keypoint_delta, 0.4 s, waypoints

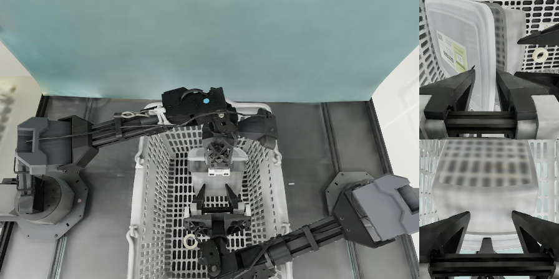R 29 665 148, -1 47 88, -100 2 -3, 47. L 31 612 218, 4 99 -14, 0 -14 -99, 22. Camera 840, 2 92 40, 100 -2 0

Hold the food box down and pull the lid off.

R500503502495499500504499500 L500485514497509551496495533
